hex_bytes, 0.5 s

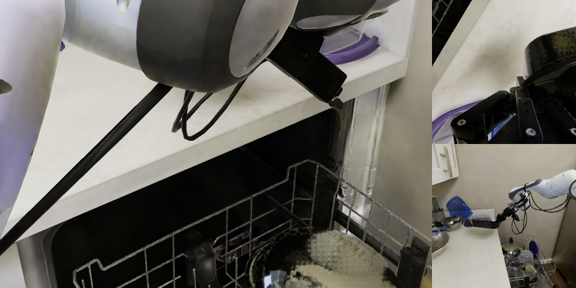R 45 455 892, -45 65 62, -79 -60 6, 5. Camera 568, 0 57 82, 100 0 0

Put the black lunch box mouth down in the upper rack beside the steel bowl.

9957235E9758821B26FF3
